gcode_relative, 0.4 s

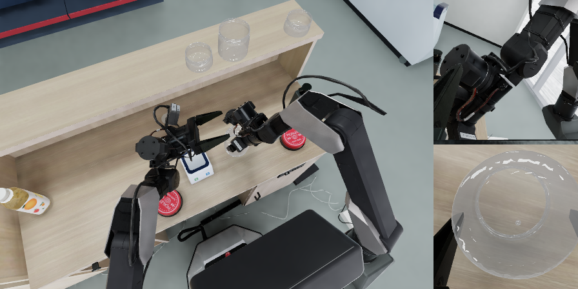R 439 -222 70, 42 10 -90, 24 -97 0, 97. L 412 -124 310, -18 -94 29, -83 30 47, 106. Camera 152 27 846, 36 -20 -91, -48 -88 0

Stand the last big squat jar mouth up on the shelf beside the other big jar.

T1 G91 G1 X-2.2 Y-0.8 Z46.3 A5.9 B1.4 C-0.4 S55.9
